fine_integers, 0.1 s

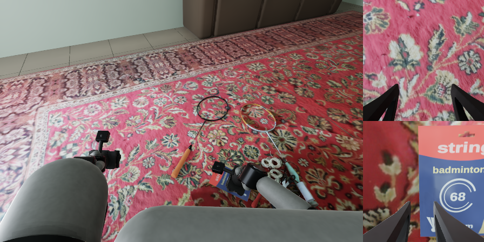R 393 -127 51, 9 16 -98, 89 -45 1, 27. L 467 377 148, 63 0 -77, -1 -100 0, 62. Base. Camera 62 55 795, 69 4 -72, 4 -100 -2
39260,-12689,5062,-25873,-15972,-2432,2675,46653,37745,14769,-29579,115,-10576,6247,0,0,0

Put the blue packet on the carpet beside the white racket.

39852,-12971,8568,-25810,-15937,-2514,3552,46637,37725,14756,-29582,146,-10554,6306,14,-10,0
